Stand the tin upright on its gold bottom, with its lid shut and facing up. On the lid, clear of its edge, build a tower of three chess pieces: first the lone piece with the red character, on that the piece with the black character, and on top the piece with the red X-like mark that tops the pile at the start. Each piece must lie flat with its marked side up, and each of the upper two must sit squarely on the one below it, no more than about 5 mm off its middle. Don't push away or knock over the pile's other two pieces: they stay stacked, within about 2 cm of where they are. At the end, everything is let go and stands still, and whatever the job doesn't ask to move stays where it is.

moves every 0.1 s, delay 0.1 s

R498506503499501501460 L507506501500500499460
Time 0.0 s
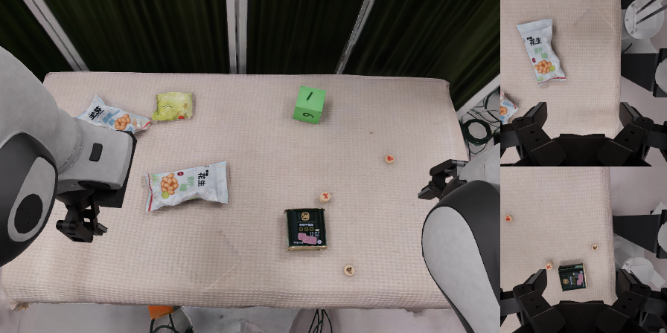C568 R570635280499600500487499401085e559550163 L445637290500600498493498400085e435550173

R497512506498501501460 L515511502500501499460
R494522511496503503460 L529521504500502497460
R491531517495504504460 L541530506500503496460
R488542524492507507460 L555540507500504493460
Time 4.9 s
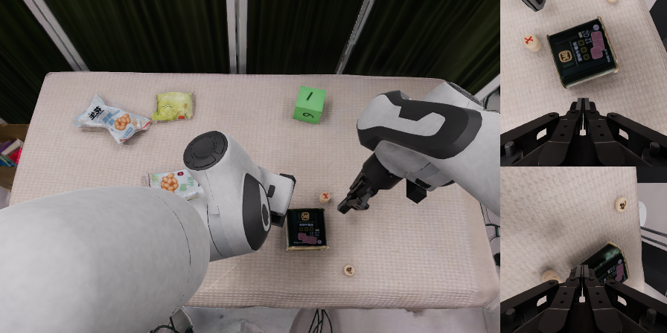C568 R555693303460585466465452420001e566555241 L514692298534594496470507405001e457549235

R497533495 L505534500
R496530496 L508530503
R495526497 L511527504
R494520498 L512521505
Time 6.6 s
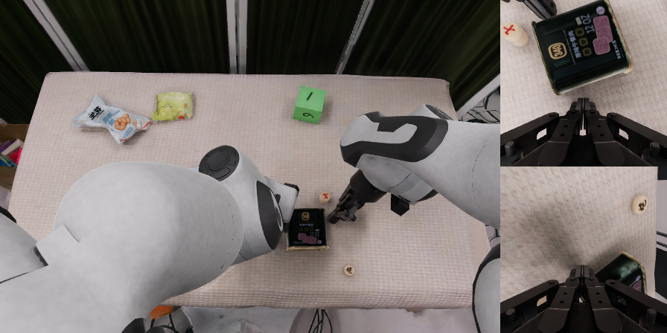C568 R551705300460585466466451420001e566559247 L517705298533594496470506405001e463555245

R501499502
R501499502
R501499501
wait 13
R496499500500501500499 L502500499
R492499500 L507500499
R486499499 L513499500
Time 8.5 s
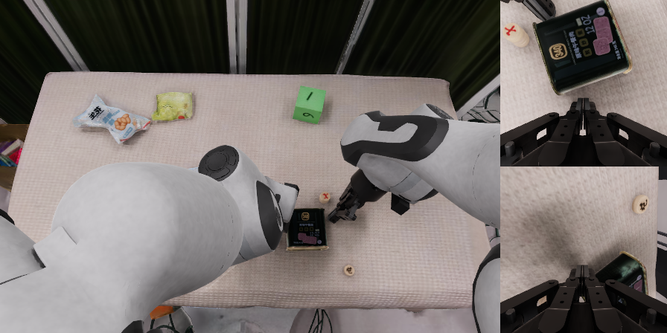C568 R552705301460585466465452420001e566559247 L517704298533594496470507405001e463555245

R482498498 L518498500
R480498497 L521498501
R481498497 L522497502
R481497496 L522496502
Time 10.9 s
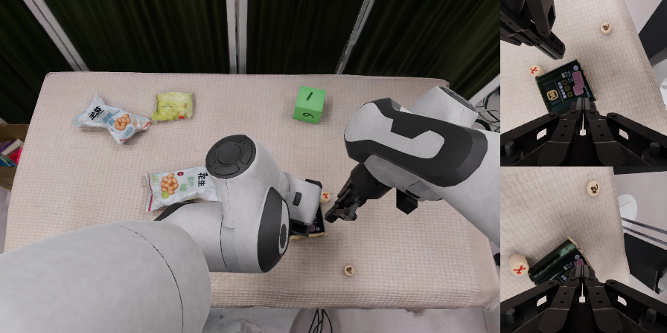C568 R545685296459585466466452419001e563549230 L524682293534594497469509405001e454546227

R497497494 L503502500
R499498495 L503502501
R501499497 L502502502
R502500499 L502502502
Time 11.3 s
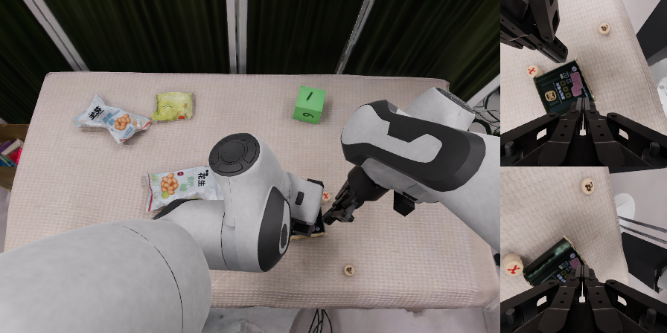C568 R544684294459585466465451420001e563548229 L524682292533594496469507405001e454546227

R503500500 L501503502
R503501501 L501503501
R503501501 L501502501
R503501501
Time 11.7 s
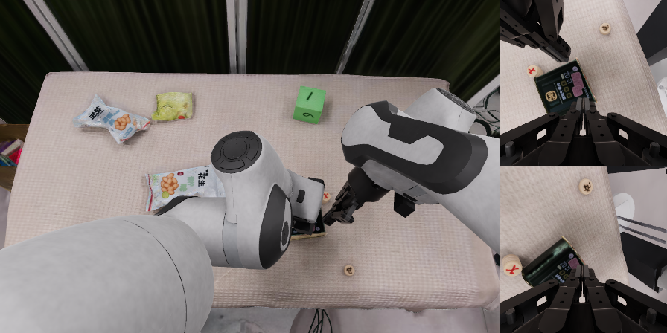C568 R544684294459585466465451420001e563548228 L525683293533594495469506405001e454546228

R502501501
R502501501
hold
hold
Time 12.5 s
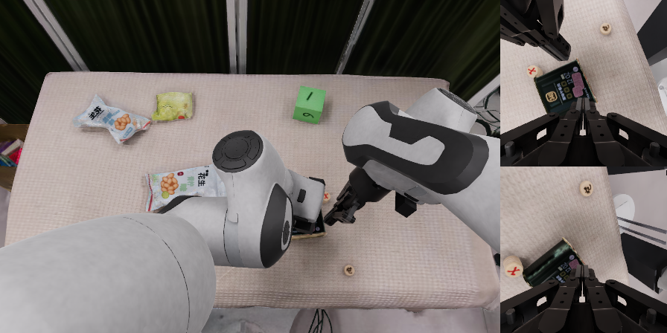C568 R544684294460585466465451420001e563548228 L525683293533594495469506405001e455546228

R515508506515487501499 L488499499500499499499
R516510505518484501499 L485499498
R514511503519482501499 L482499497499499498499
R512511502520481501499 L480499496498499498499
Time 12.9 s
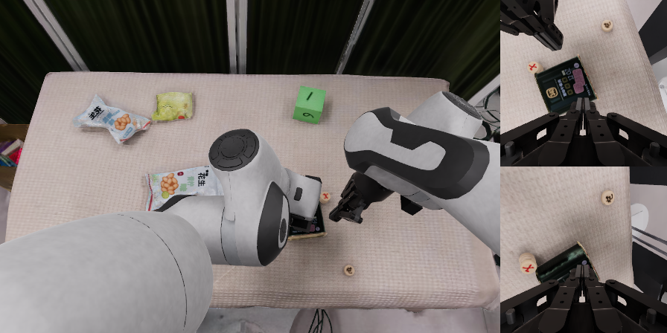C568 R548686297463589473475463411001e563548227 L523683294532595495471505405001e455546228

R509511503520481502499 L478498497498498497499
R507512503521482502499 L477498497498498497499
R505514504521482503499 L477498498498498496499
R505516504521482503499 L477499498497498496499
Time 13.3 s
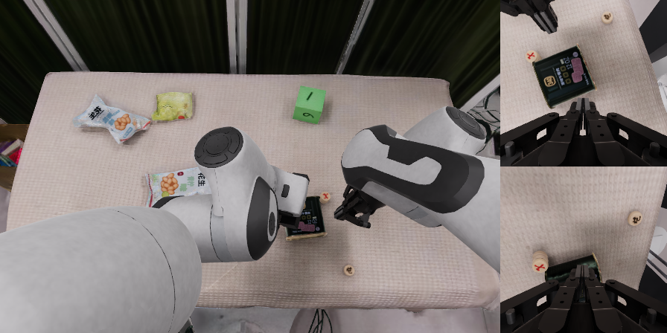C568 R552691299467593484494481402001e563547226 L518684295533594494473503404001e454546229

R504522505516486503499 L476500499497497496499
R504528506512490502499 L476502499496497495499
R500532506507495501499 L476504500496497495499
R497535506504498501499 L477506501496497495499
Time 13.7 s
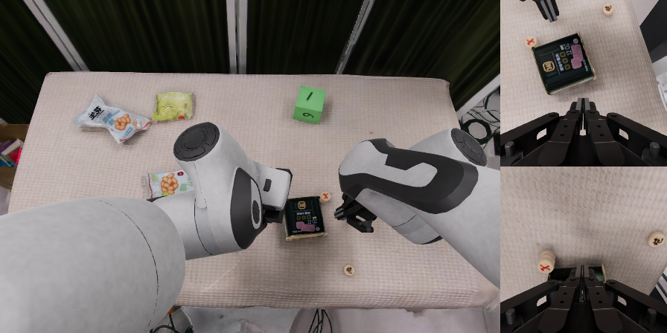C568 R553695300467594494508497400001e563548228 L512686296535593492476501403001e452546229

R492530505 L478508502497497496499
R489523505 L480511503497497496499
R488514506 L483513503497497496499
R488509507 L485515503497497496499
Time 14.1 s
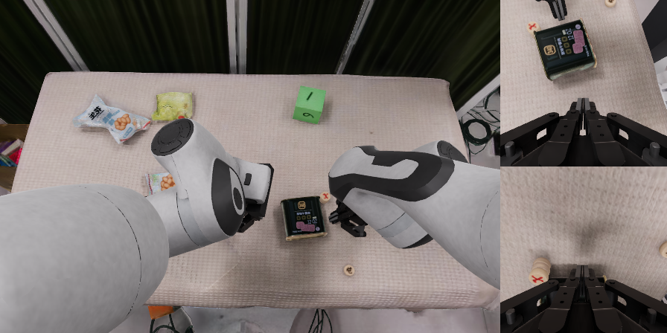C568 R551703300467594495510498400001e563551234 L506688298538592490480498402001e451546231

R485505506 L487516503497498496499
R482505505 L489516504497498496499
R477505503 L491515506498499497499
R471505502 L493515507499499497499
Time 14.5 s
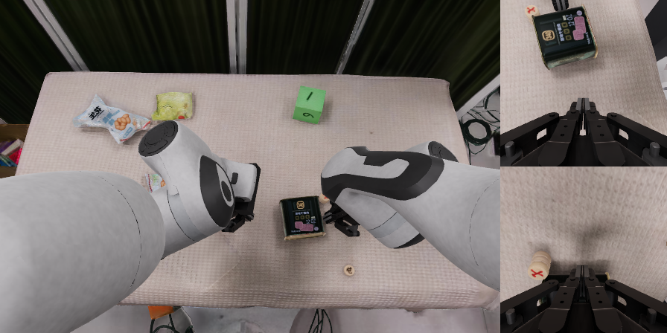C568 R548703300467594496510499401001e562551235 L501692298539591489483495402001e452548234

R468505500 L496515507500500497499
R466505499 L497515507500500497499
R469506498 L498516507
R472506498 L498516507
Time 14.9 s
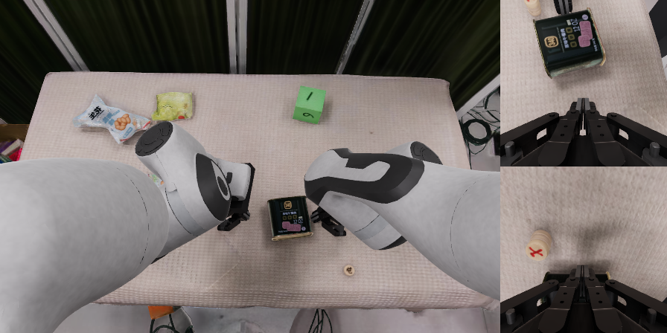C568 R540703300466594496511500401001e560551235 L499696299540591488483494402001e453549238

R480506498 L499515507
R487506499 L500515507
R498506501499502500499 L501514507
R506506503498501500499 L502513507
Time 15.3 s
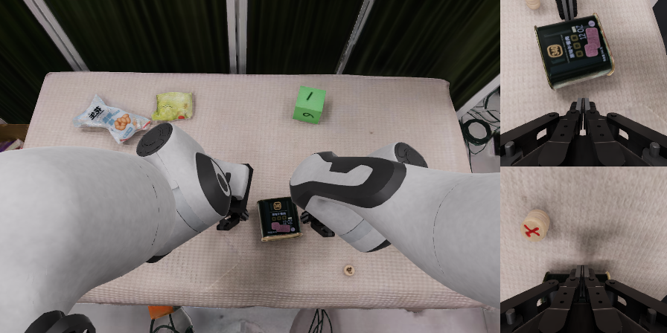C568 R535703300467594496511500401001e558551235 L499700300540590487483493402001e454551242

R509506506494497502499 L503512506
R511506509490492504499 L503511506
R509506512487489505499 L504510505
R507506515486488506499 L505509505
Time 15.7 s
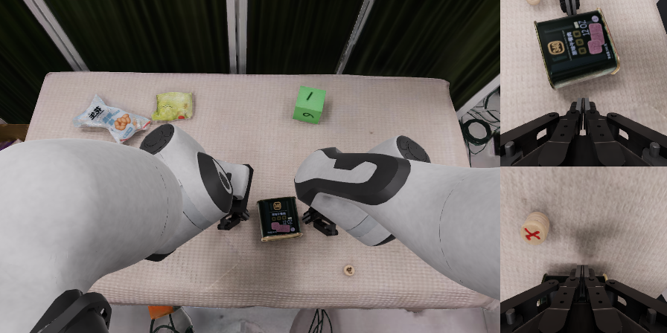C568 R536703300465593490517495402001e559552236 L499702301541590487483493402001e456553244

R503508516485488506499 L506508504
R500508516485488506499 L507506504
R498509516487490505499 L507505504
R498509515489491504499 L506504503
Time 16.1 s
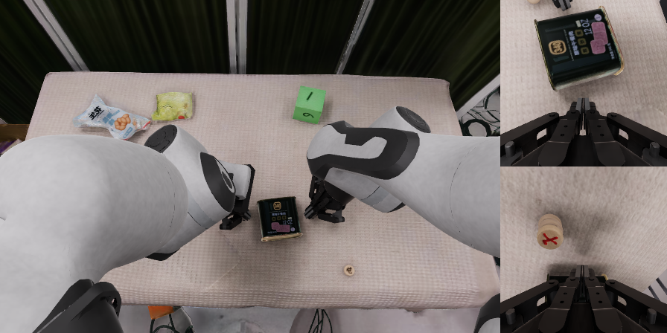C568 R537702303463589473531484406001e562556243 L500704301541590486483493402001e457554246

R499509511492495502499 L505504503
R500507507494497501499 L503503503
R502506504496499500499 L503503502
R502504503497500500499 L503503502
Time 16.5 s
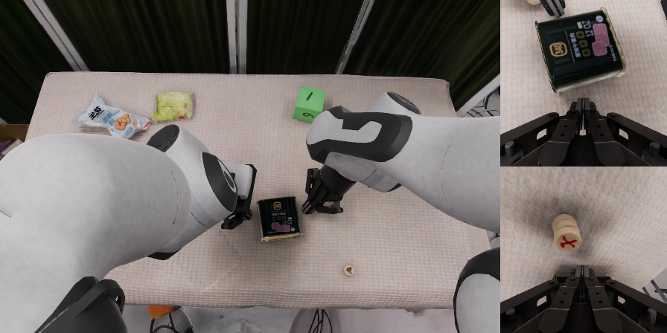C568 R536704305462586466537480409001e562560248 L501704302541590486483493402001e457554246

R503503502 L502503502
R503503502 L502503502
R502503502 L500502501
R501503502
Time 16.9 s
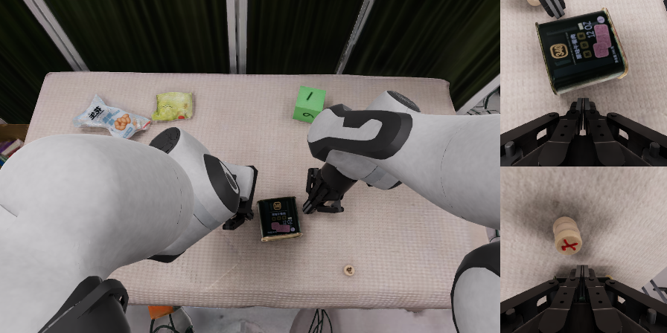C568 R537704306462585464537478409001e562560249 L502705302541590488483495402001e457554247

R499502501
R498501500
R498500500
hold
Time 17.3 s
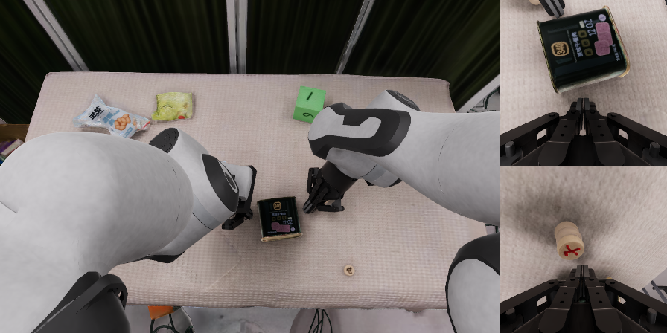C568 R537705306462585463537477410001e562561250 L501705302542590489483495402001e457554247

hold
hold
hold
hold
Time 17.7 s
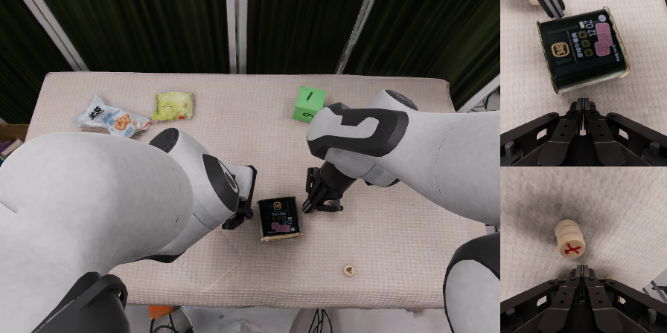C568 R537705306462585463537477410001e562561250 L501705302542590489483495402001e457554247

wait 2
R496499501 L502499502
R491499503 L505499504
R485498502 L510498504
R480499501 L515499503
R476498498 L519498502
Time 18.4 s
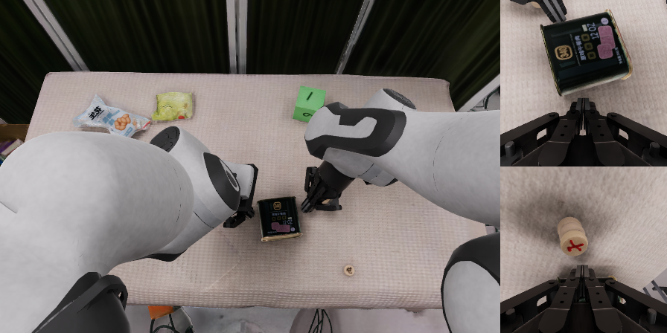C568 R535705306463585463537477410001e561561250 L502704303542590489483496402001e457554247

R473498497 L522498502
R470498496 L527496501
R466497495 L531494502
R466497495 L532494501
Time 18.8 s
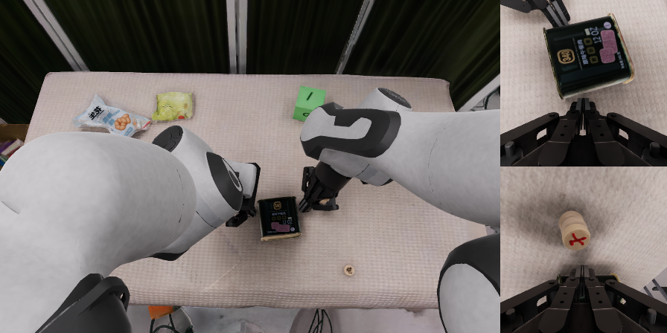C568 R534705306464586463536477410001e561561250 L503704304542590490484496401001e457555247

R466497494 L531493500
R467492494 L530488500
R468487493 L530483499
R469481491 L529477497
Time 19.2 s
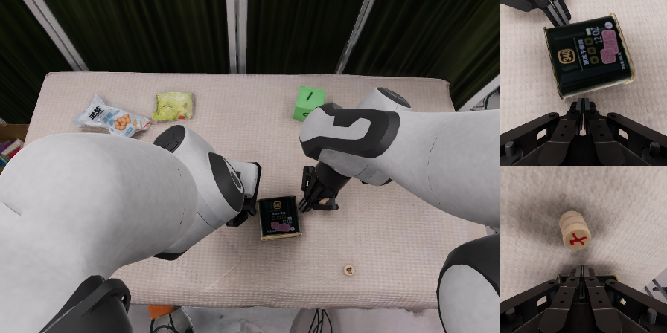C568 R534704307464586463536476410001e560561250 L503704304541591490485496401001e457554247

R470475489 L530471495
R471472486 L530466491499501497499
R471470482499499503499 L530464487499501497499
R471472479499499503499 L530465483498501497499
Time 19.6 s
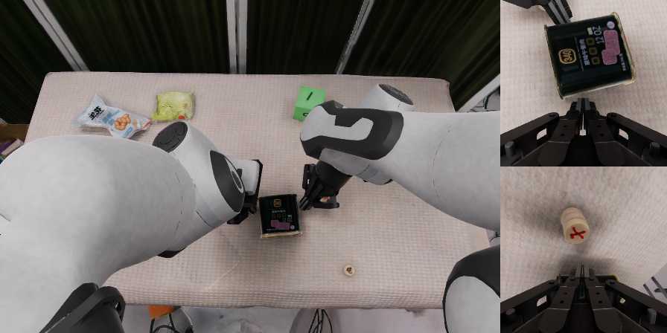C568 R534701307465587465536477409001e560559248 L503702305540591491485496401001e457553245

R471475478498499503499 L529467481498502497499
R471480481498499503499 L529472482497502497499
R471485484499500504499 L529476484497502497499
R471488488499500504499 L529479486497502497499
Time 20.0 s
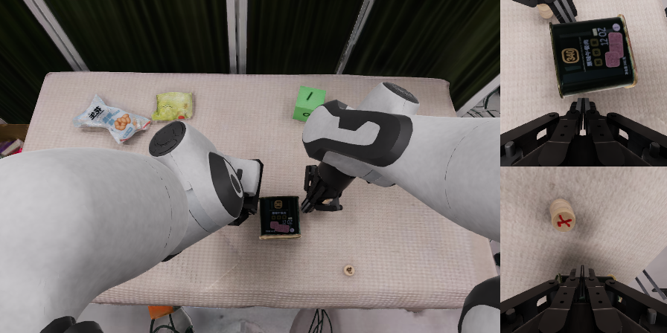C568 R535697304465587464536477410001e560556244 L503698303540591492486497401001e455551242

R472490490499500504499 L528481486497502497499
R471490492499500504499 L528482486497503497499
R471489493499500504499 L528483486497503497499
R471489494500500504499 L528483486496503497499
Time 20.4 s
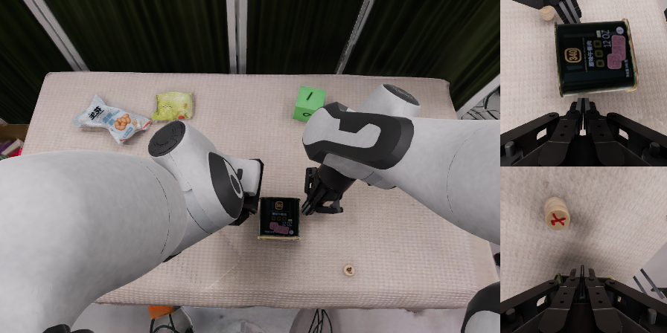C568 R535697303465586464536477410001e560556243 L504697303540591492486498401001e455551241

R471489494500500504499 L528484486496503497499
R471489494500500504499 L528484486496503497499
R471489494500500504499 L528484486496502497499
R471489494500500504499 L528484486496502497499
R471489495500500504499 L528484486496503497499
R472485495500501504499 L526480486496505497499
R474481496500502504499 L524476486496507497499
R476474496500503504499 L523470485496508497499
R478468496500503504499 L521464486496508497499
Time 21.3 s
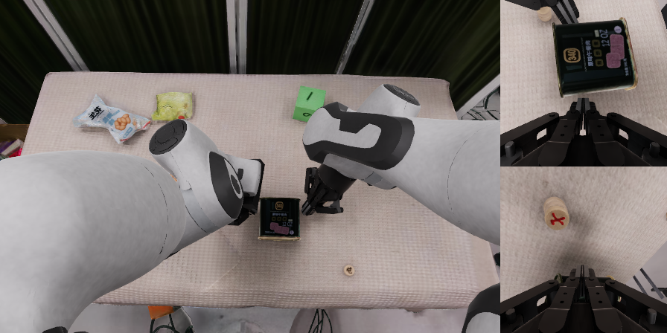C568 R535696303465586464536477410001e560556242 L504696303539592491483497401001e455550240

R479464495500503504499 L520461486497506497499
R479463494499502504499 L519459487497504497499
R478467493505501504499 L518462486497503497499
R477472492511501504499 L518465486496502498499
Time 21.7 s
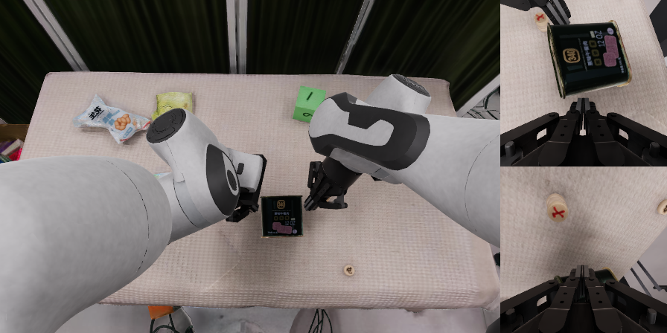C568 R535690304464587465534477409001e561553238 L504690303540591489479498402001e452548236

R478478490518501505499 L516471487496502498499
R479484489523500506499 L514476488497501498499
R478488486525499506499 L514481489497501498499
R479491484526499505499 L514483490
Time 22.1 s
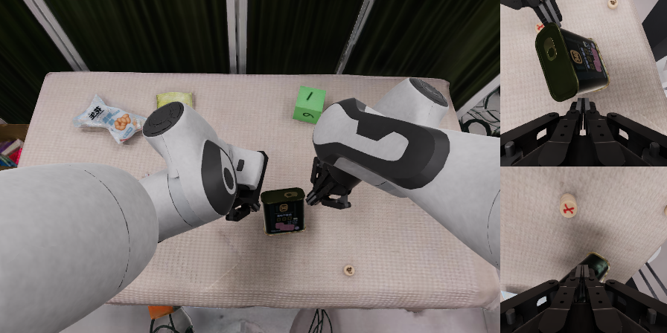C568 R536685306463591480534493406001e560549230 L505686302540591488477497403001e450547233

R480493484524499504499 L514484491
R481494483521498503499 L514484493
R482494484514498502499 L515484494
R482494485508497502499 L514484494
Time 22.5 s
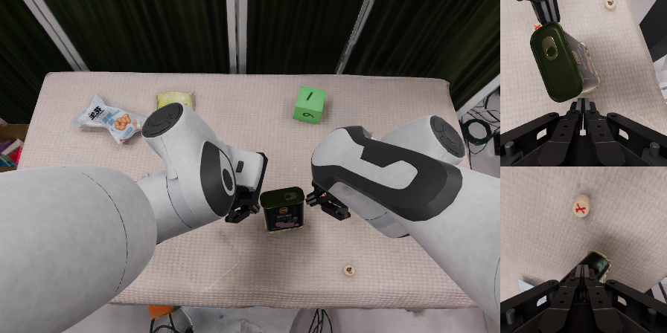C568 R535685305461592501533515407001e560546221 L504686301540591487477496403001e450547232

R482494488504497502499 L514484494
R481494490503498502499 L515484494
R481495492503498502499 L515484494
R481495492502498502499 L515484494
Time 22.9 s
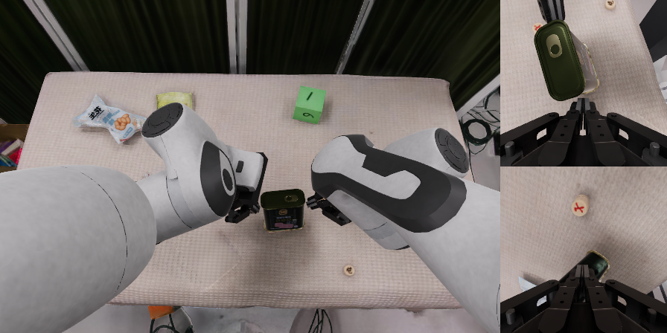C568 R536684304461592505533519408001e559545219 L504685301540591487477496403001e450547232

R481495492502498502499 L515484494
R481495492502498502499 L515484494
R481495492502498502499 L515484494
R481496492502498502499 L515484494
R481496492 L514484494
R481496492 L514484494
R481496492506499502499 L514484494504500499499
R481497492510499502499 L514484494510500500499
R481497491513498502499 L514484493516500500499
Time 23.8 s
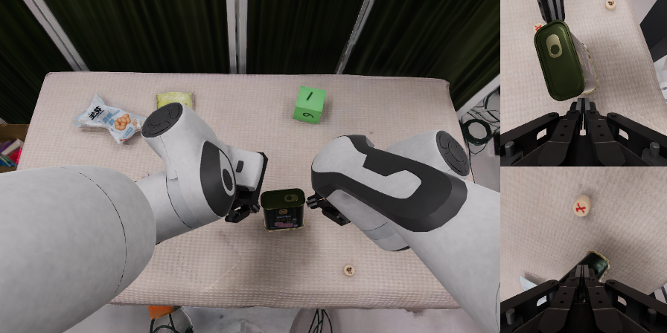C568 R535684304460591507533522408001e559545218 L504685301540591489477498403001e450546231

R482497489514498502499 L516485490519501500499
R483498489515497502499 L516488488520502499499
R483500489515497502499 L516491488520502499499
R483506490511497501499 L515498490514502499499
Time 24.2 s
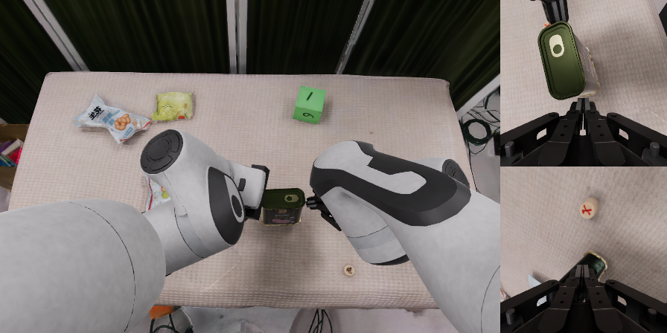C568 R535686304459589520532534412001e558545217 L504685302538592506479515404001e450545228

R484510491506497501499 L514502491508503499499
R485511492503497501499 L515502495504503498499
R485513494501497501499 L515504499502503498499
R485513496 L516505501
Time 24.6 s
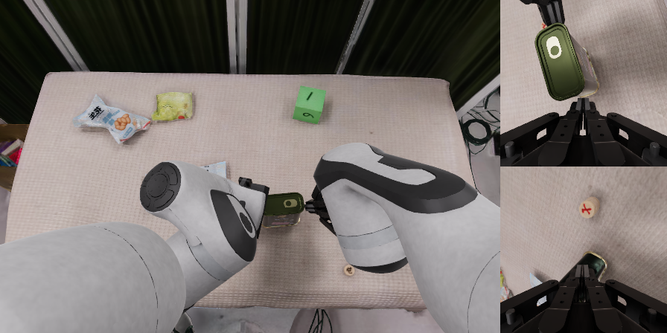C568 R535688303459587525532540414001e557545218 L504687299538591514478524405001e452546227

R486512498 L518505503
R486509499 L519503504
R486508500 L520502504
R486509500 L520503503
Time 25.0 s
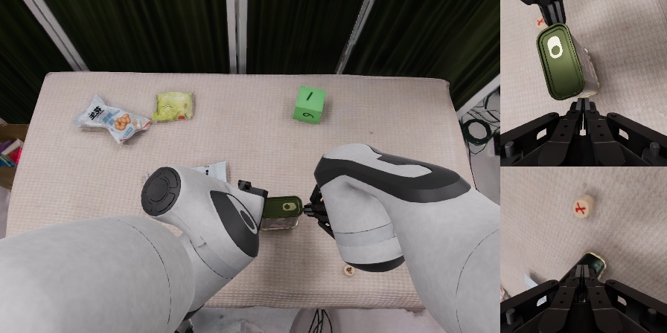C568 R535691302458587525533540414001e557546221 L503690299538592514477524406001e454546229

R486507500 L520501503
R485507499 L520500503
R485506499 L519500502
R485506498 L519500502
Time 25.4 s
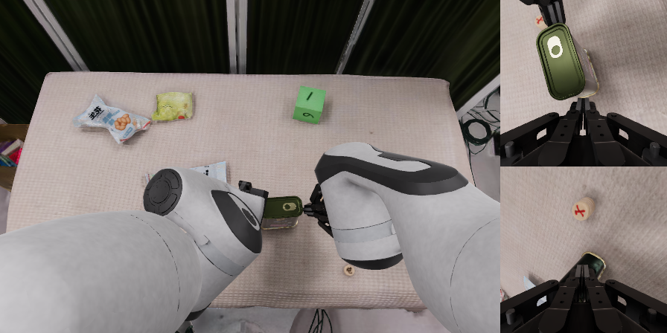C568 R535692303458587525533540415001e557546223 L504691299538591515477525406001e455547230

R486506497 L518500502
R486506497 L518500501
R486506496 L518500501
R486506496 L518500501
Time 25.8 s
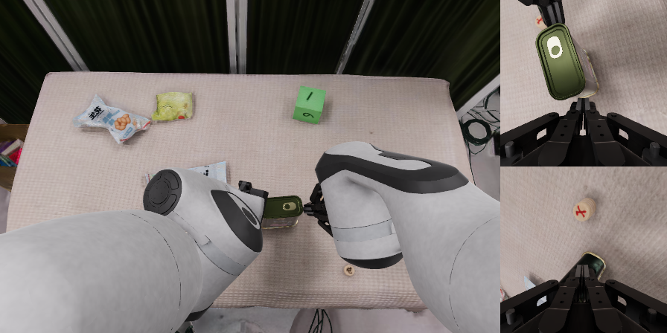C568 R535692303458587526533541415001e557546223 L504691299538591515477525406001e455547231

R486506496 L518500501
R486506496 L518500501
R486506496 L518500501
R486506496 L518500501
R486506496 L518500501
R486506496 L518500501
R486506496 L518500501
R493505497 L511499501
R499504497 L505498501
R508502498 L495495500
R518499498 L486493499
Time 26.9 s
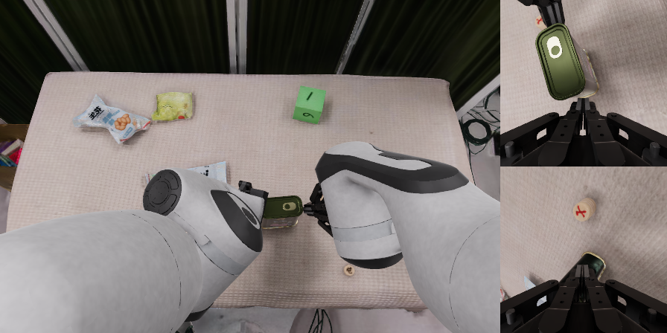C568 R535692303458587526533541415001e557546223 L504691299538591515477525406001e454547230

R525489500500499499499 L479481499499501499499
R531479502 L475470496498501500499
R535473507498502497499 L470458493497499501499
R538470510497502496499 L468451488496497503499
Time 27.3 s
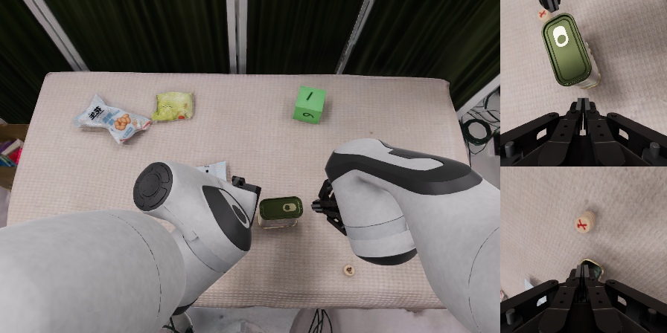C568 R541690305459588524535540415001e559546222 L499688301537592515476525406001e451546227

R546475515495503493540 L461445482494495505540
R551481521494504491540 L454443478493493508540
R558491531492505488540 L444440476492491511540
R562499538490505487540 L438438475491490514540
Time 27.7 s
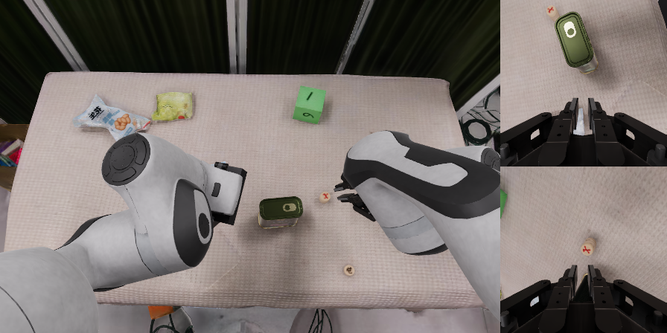C568 R554682311467592521537533413019e562545218 L490674301531594511477519404018e442543211

R564510545489506485540 L433439474491489517540
R565520550488506484540 L430440474491488519540
R563531552488506485540 L431445476492489518540
R560537552488506485533 L432449478493490517536
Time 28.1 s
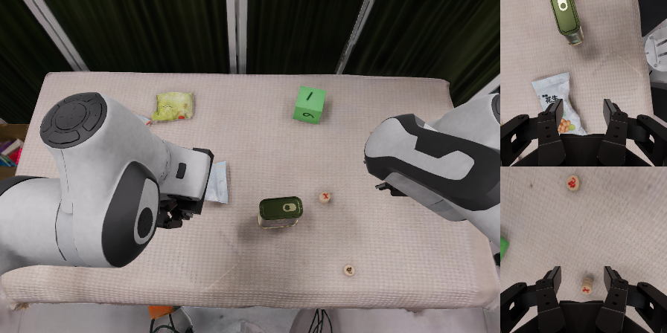C568 R573682322483598512537518409057e565548226 L472656297517598505483507402053e438545190

R553543548490505488524 L436459480494491514528
R547545545491504489515 L439468481494492512519
R535547538493503492505 L446483483496494508510
R526546532495502494500 L452495485497495506500
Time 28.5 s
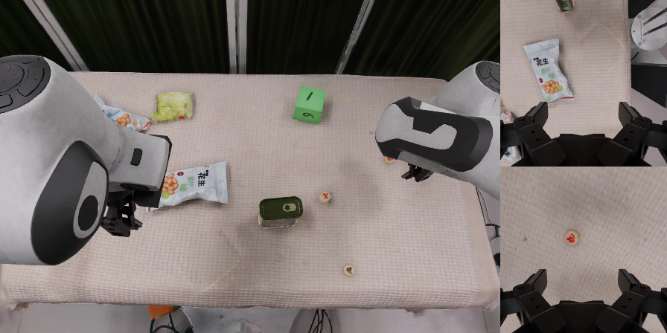C568 R589691334497600503535504406085e568556242 L454644293504600501489501401084e440548178

R516543523497501497500 L465507487497497504500
R509539516 L475517487497499503500
R505531511 L484516488498500502500
R504524508 L489512490
